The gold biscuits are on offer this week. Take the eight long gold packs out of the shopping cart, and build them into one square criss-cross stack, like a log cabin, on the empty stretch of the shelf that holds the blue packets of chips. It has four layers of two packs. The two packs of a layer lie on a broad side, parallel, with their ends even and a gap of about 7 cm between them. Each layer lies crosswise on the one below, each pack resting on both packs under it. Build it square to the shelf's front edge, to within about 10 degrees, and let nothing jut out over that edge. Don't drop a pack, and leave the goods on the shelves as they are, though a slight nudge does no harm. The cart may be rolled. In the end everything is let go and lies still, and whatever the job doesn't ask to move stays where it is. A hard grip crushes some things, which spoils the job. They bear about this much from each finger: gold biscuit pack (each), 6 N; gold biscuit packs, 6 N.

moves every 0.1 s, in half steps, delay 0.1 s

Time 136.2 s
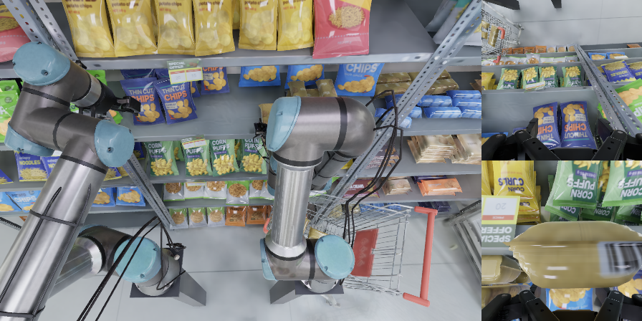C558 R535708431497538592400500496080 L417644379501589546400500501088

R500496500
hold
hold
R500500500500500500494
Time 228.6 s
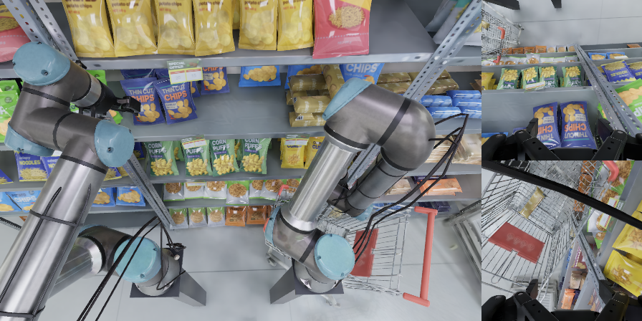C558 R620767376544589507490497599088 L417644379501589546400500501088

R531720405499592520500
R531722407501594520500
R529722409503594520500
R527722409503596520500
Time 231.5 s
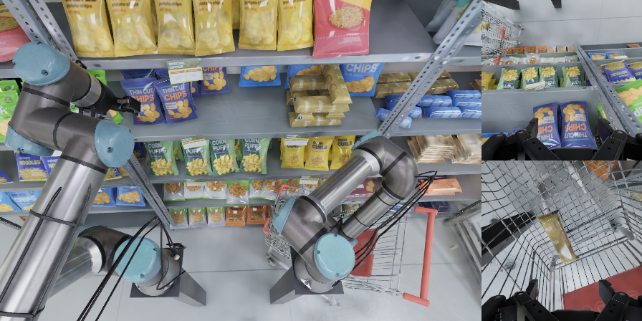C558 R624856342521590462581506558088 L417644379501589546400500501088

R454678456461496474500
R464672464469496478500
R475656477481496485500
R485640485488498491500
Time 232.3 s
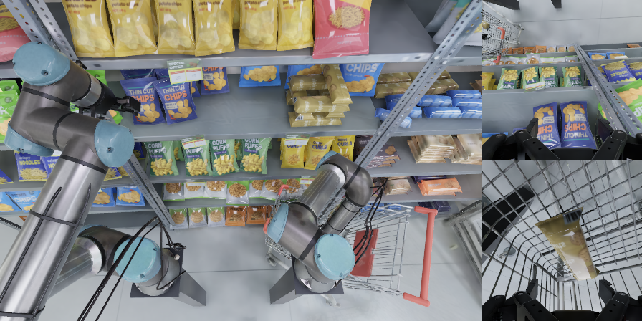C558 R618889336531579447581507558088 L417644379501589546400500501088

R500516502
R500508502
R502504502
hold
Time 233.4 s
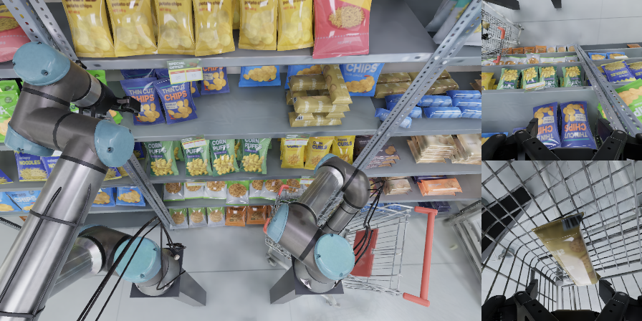C558 R618893336532578447581507559088 L417644379501589546400500501088

R492546504
R490558503
R490566505
R490568505
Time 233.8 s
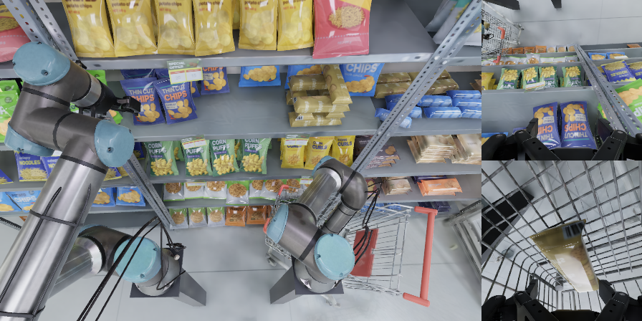C558 R617898337532578447581507559088 L417644379501589546400500501088

R490568505
R492556504
R494544502
R500530506
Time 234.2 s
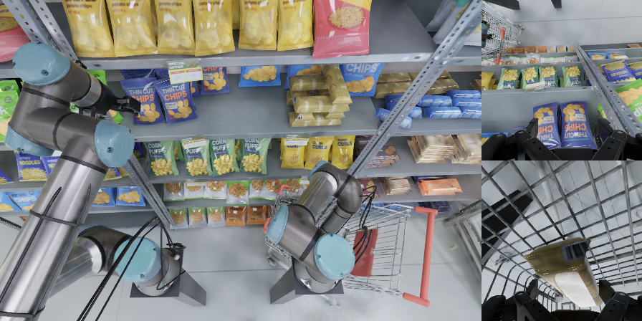C558 R616906337532578447581507559088 L417644379501589546400500501088

R506518508
R515508517498502498500
R525502523
R533498530496502498500
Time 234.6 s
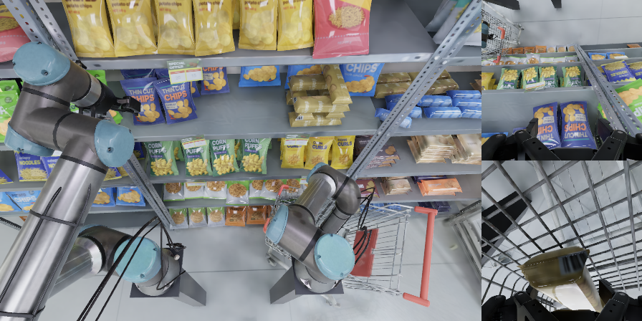C558 R617908338532578446581507559088 L417644379501589546400500501088

R538496536
R544494542496502498500
R544494542
R540494536496502498500
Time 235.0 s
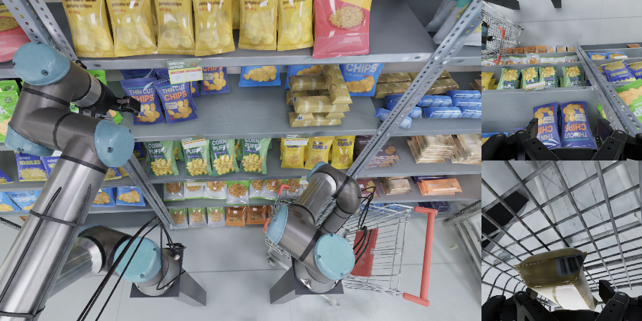C558 R621908342532577445581508558088 L417644379501589546400500501088

R537492528
R528484507
R521476489
R520468471500502498489
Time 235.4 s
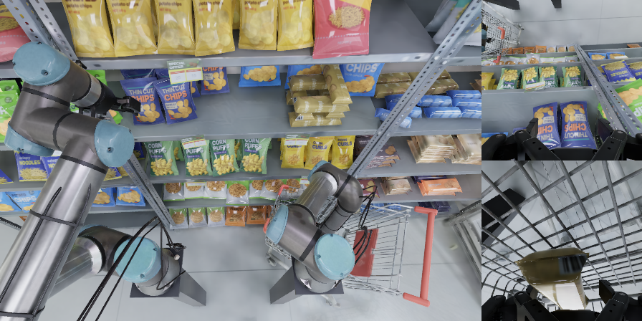C558 R624907345532576444581508558088 L417644379501589546400500501088

R520462457498502498489
R527460447498500496489
R535460442496500496490
R535466448496500496494
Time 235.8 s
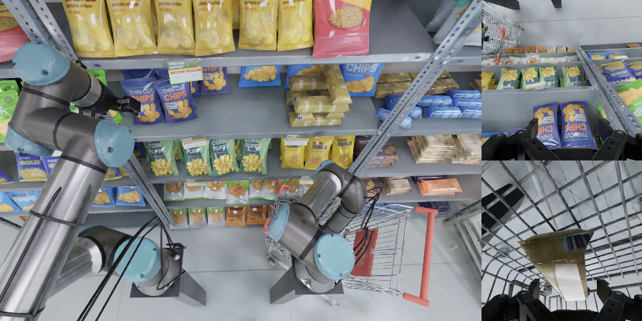C558 R627903339533575443582508557077 L417644379501589546400500501088

R532470456
R523478471
R515486483
R510492493
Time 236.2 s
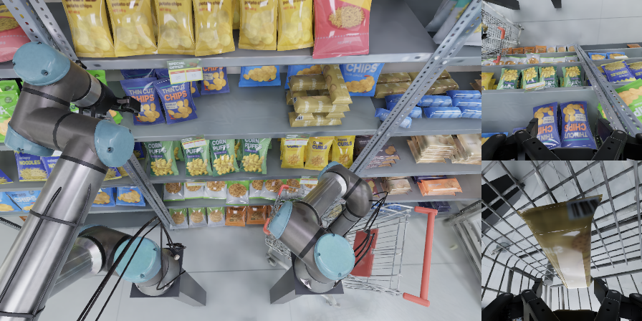C558 R630900334534574442582508557077 L417644379501589546400500501088

R506494496
R504496500
R504496500
R504498502
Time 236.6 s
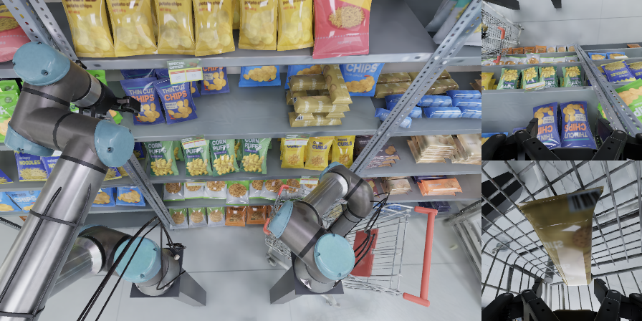C558 R630899333534574442582507557077 L417644379501589546400500501088

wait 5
R502502500496494498500
R504504502492488496500
R506510504487474489500
R506516504481462485500
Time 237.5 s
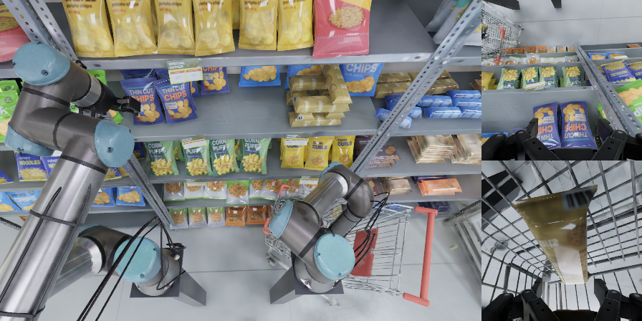C558 R632899334537573442580507559077 L417644379501589546400500501088

R504526504481460485500
R502534504483462487500
R498536502488474491500
R496534500492484496500
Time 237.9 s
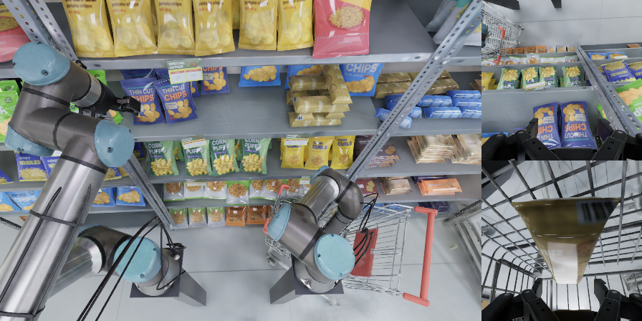C558 R633901335549566443571507570077 L417644379501589546400500501088

R494526500496492498500
R494516498
R494510498
R496506496
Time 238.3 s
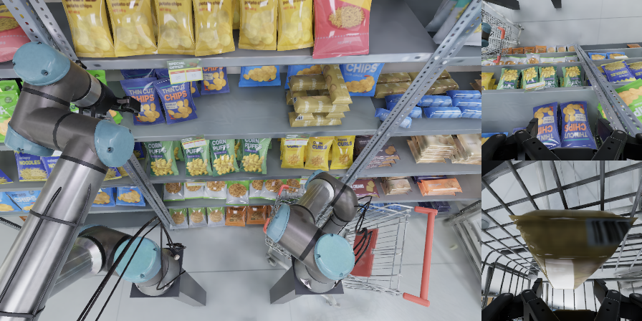C558 R632905335553564444568507573077 L417644379501589546400500501088

R496504496
R496504496
R496502496
R496502498
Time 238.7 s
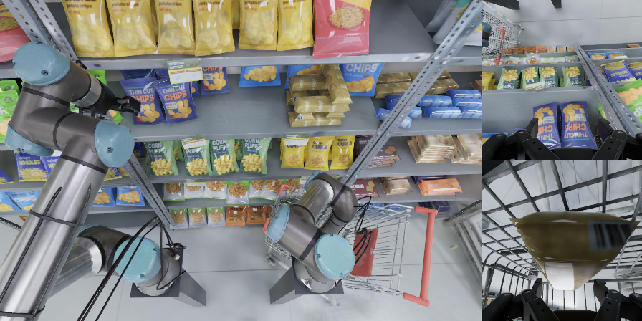C558 R632905335553564444568508573077 L417644379501589546400500501088

hold
hold
hold
hold
R502498500500500500488
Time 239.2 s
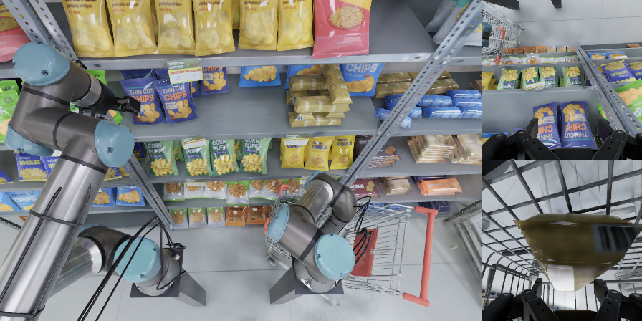C558 R632905335553564444568508573077 L417644379501589546400500501088

R502498500500500500488
R502498500500500500482
R502498500500500500482
R502498500500500500487
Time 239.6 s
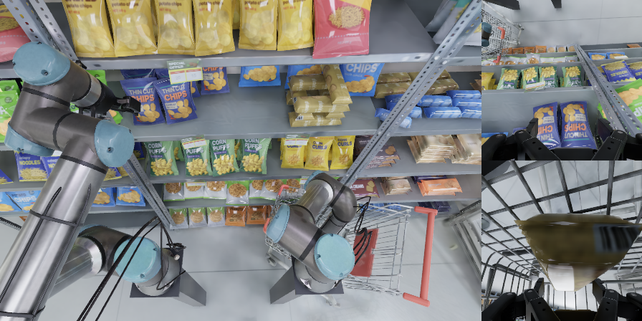C558 R632905335553564444568508573065 L417644379501589546400500501088

R502500502500500500494
hold
hold
hold
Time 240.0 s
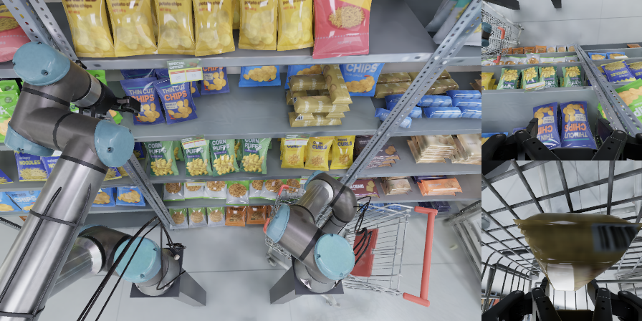C558 R632905335553564444568508573059 L417644379501589546400500501088

R500504502
R500506502
R500506500
R498506498
R496506496
R494504496
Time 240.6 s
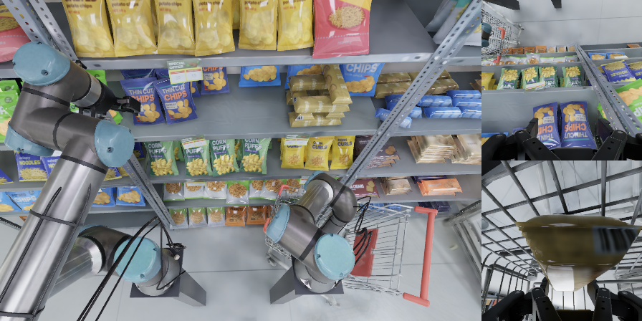C558 R632906336553564444568508573059 L417644379501589546400500501088

R494504496
R496502496
R496502496
hold
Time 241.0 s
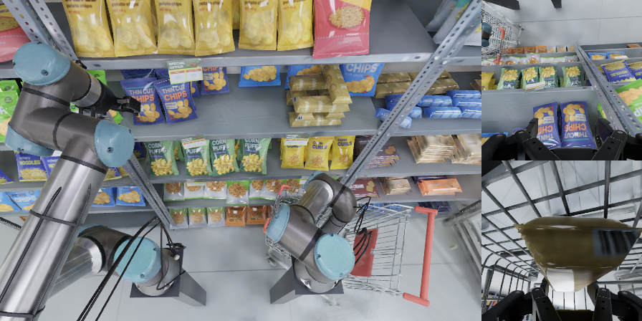C558 R632906335553564444568508573059 L417644379501589546400500501088

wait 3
R500502502
R500506502
R500506502
R500506502
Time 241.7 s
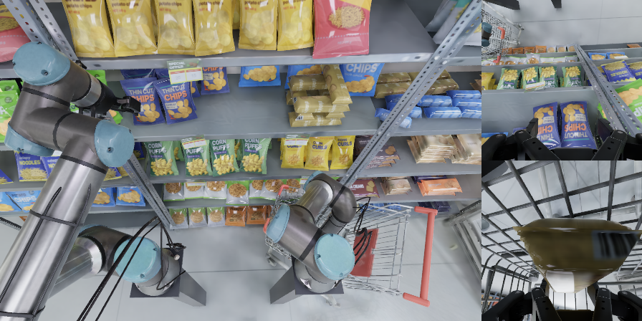C558 R632906335553564444568508573059 L417644379501589546400500501088

hold
hold
hold
hold
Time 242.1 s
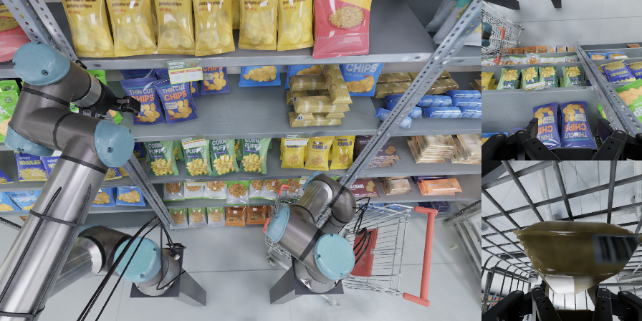C558 R632907335553564444568508573059 L417644379501589546400500501088

R500502500
R500506500
R500506500
R500504500
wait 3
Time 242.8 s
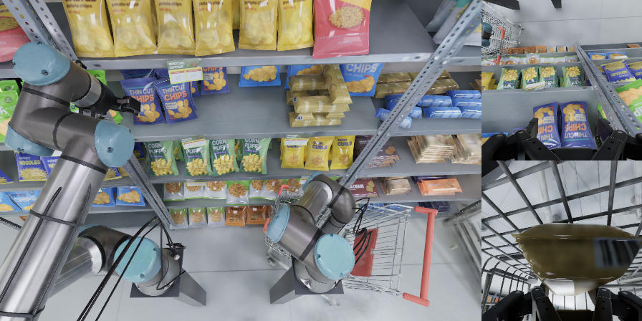C558 R632908335553564444568508573060 L417644379501589546400500501088

R500494500
R500488500
R500486500
R502486502
R504488504
R504492504
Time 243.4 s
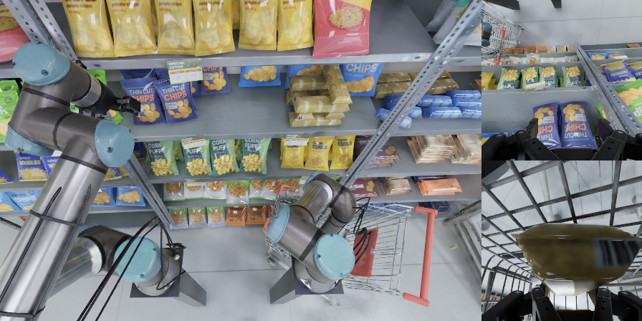C558 R631906335552564444568509573060 L417644379501589546400500501088

R504494504
R504496504
R504496502
hold
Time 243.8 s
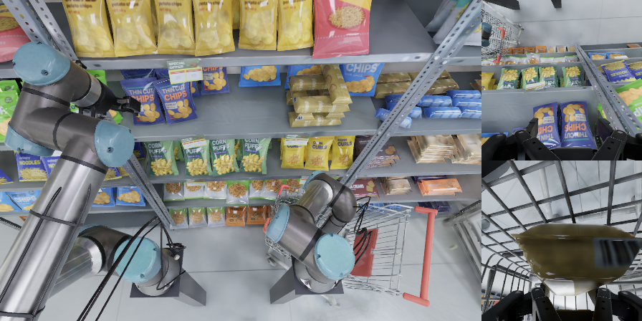C558 R632906335553564444568508573060 L417644379501589546400500501088

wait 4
R498496500
R498488502
R496470508
R493454512
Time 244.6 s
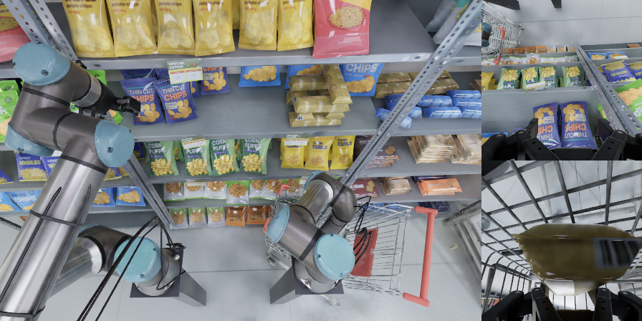C558 R632905335553564444568508573060 L417644379501589546400500501088

R491422520
R489394525
R484356533500504500500
R484328537
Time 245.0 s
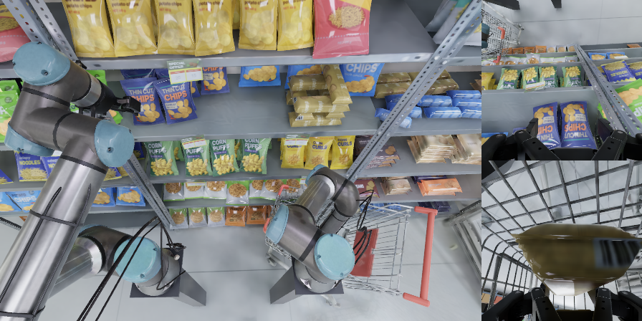C558 R631895338553564444568508573060 L417644379501589546400500501088

R482298541500508500500
R480278543498510500500
R478262545498508500500
R478252547498504498500
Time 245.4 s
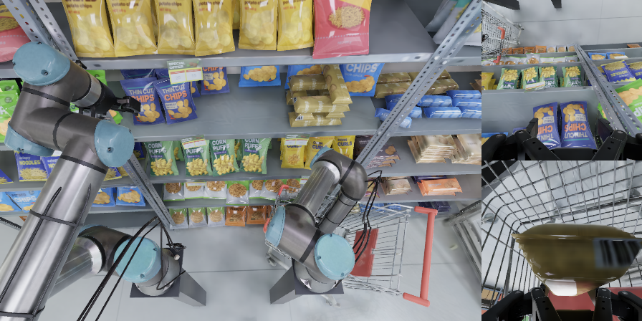C558 R629870343551564442570509571060 L417644379501589546400500501088

R475248549500496498500
R473246549500488496500
R471248551502476496500
R469248551504466494500
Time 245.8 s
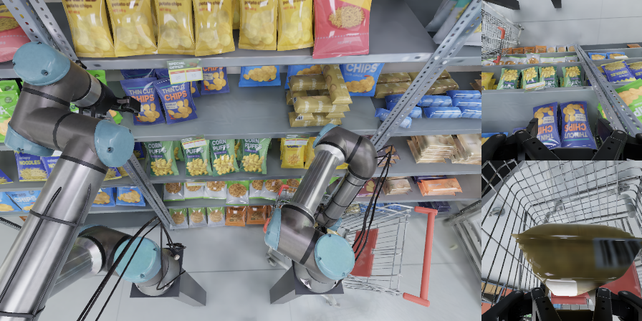C558 R627840349553563443569508572060 L417644379501589546400500501088

R469248553504456492500
R469248553504450492500
R467248554505446490500
R465248554505444490500
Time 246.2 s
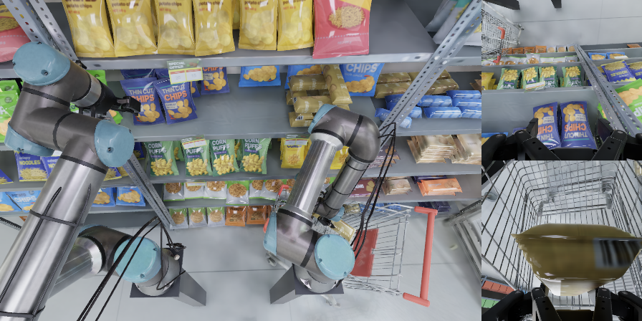C558 R624810356564562455554505584059 L417644379501589546400500501088

R461250556505442490500
R455252558504440492500
R447256561504438492500
R439260563502434492500
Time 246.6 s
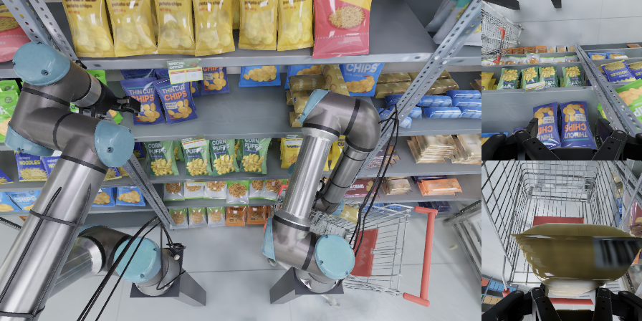C558 R619780363575561473533501595059 L417644379501589546400500501088

R427264566502432492500
R418268568502428492500
R412270570502426492500
R408272569502426494500
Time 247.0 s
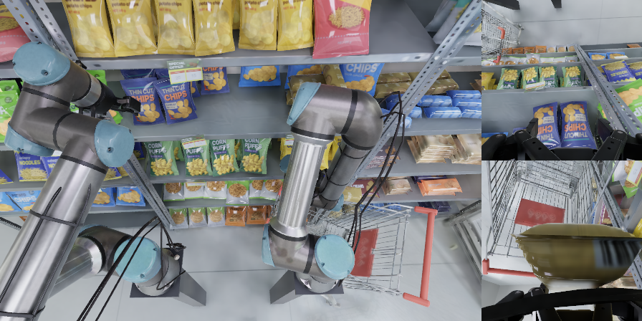C558 R611751372581558497504500600059 L417644379501589546400500501088

R406274571502424494500
R406274571502424494500
R404276571502424494500
R404276571502424494500
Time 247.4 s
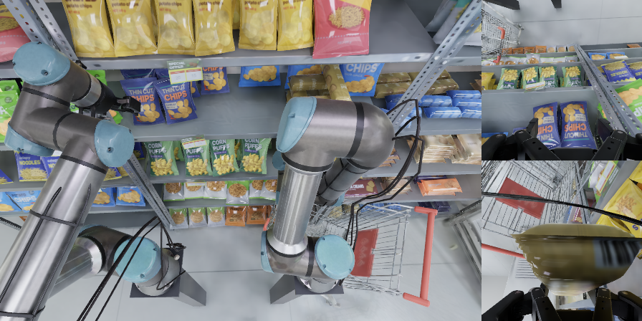C558 R601727380580557519477499597059 L417644379501589546400500501088

R402282579502422494500
R401286587502420494500
R399300603502416494500
R398310615502414494500
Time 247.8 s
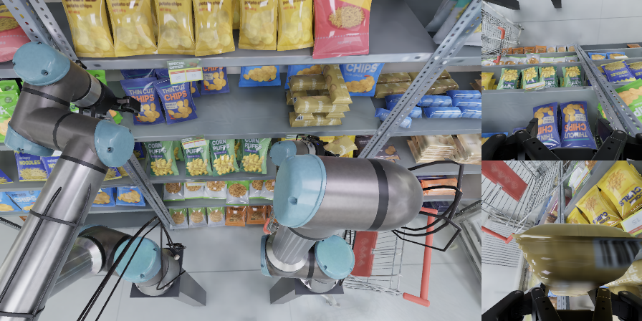C558 R590701389571555544447499585059 L417644379501589546400500501088

R399332633502410496500
R402350645502408496500
R414380658502410498500
R424402664502412498500
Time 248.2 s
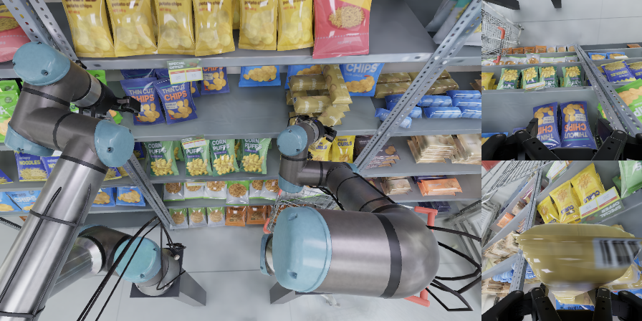C558 R577679407547554570417500556059 L417644379501589546400500501088

R439434669502418498500
R453460672502424498500
R467486673500430500500
R479504671500436500500
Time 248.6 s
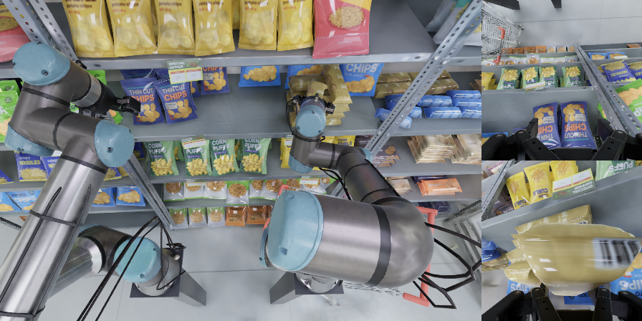C558 R570671428522553582403500526059 L417644379501589546400500501088

R486516657500444500500
R491522644500452500500
R494524618502462500500
R495524596502472500500
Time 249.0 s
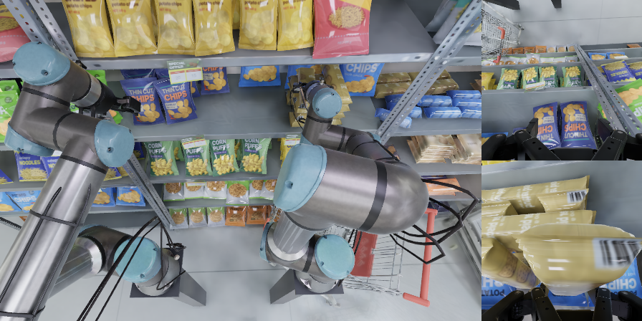C558 R568673444505553584400500506059 L417644379501589546400500501088

R497524568500482500500
R498522546500488500500
R499518528500494500500
R499514516
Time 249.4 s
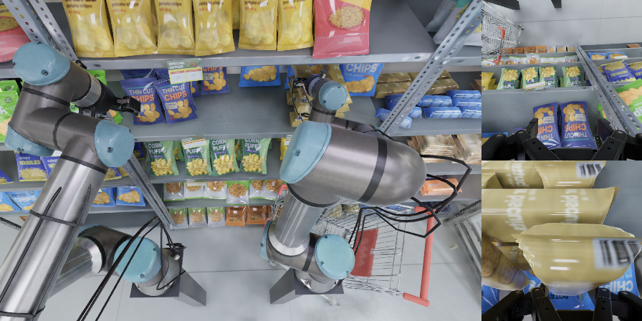C558 R568676454497553585400500496059 L417644379501589546400500501088

R499508510
R498504506
R498502504
hold
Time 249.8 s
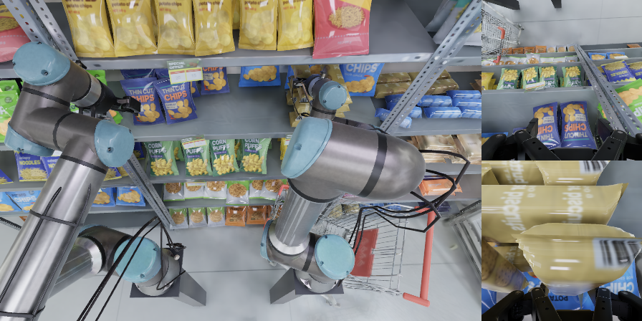C558 R568677455496553585400500496059 L417644379501589546400500501088

hold
hold
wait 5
R500502500500500500511
R500502500500500500511
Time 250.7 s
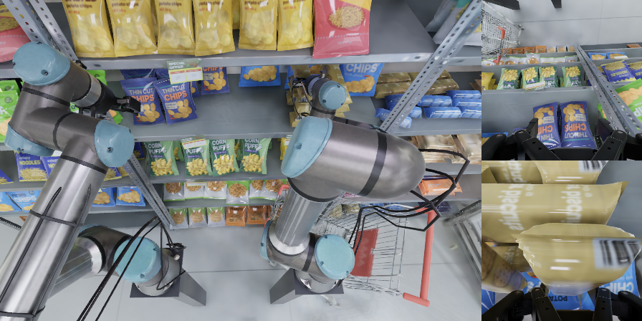C558 R568677455496553585400500495059 L417644379501589546400500501088

R500502500500500500511
R500500500500500500511
R500498494500500500507
R501494488
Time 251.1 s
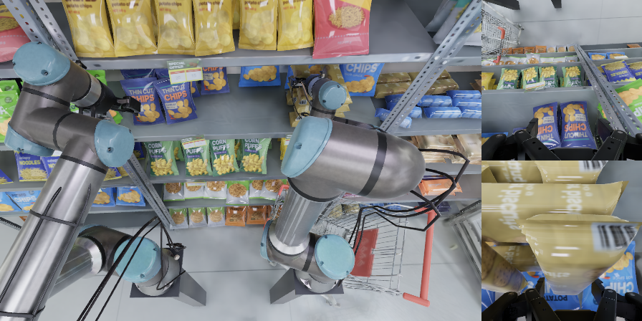C558 R568677455496553585400500495070 L417644379501589546400500501088

R501486474
R504478462
R511470440496500500500
R516464421492500500500
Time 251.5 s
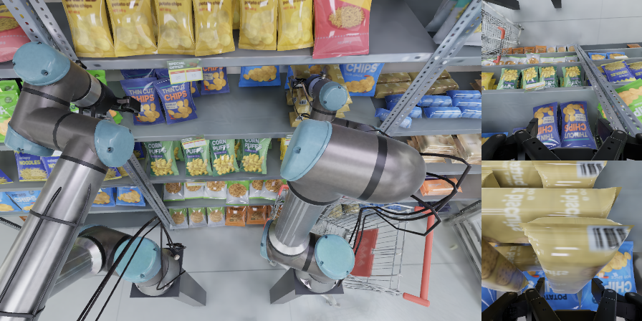C558 R568675452496553585400500495070 L417644379501589546400500501088

R527460395486500499518
R538458376482500499518
R549462356474502499518
R560464343470502498518
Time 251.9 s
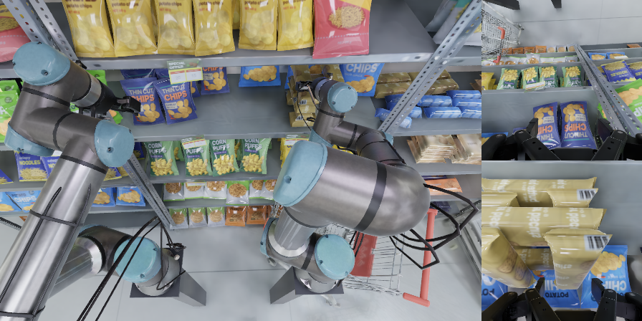C558 R571670439496558581400500495077 L417644379501589546400500501088

R564468337466502498511
R569470333464502500500
R562474349468502500500
R555478363470502500500
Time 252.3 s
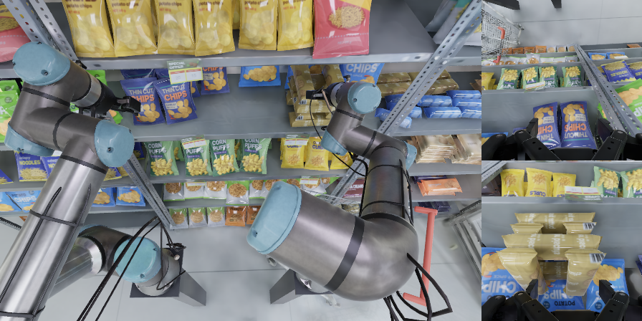C558 R579667420497569572400500496088 L417644379501589546400500501088

R543480394478502499500
R532484418482500499500
R521490447488500499500
R512492469494500500500
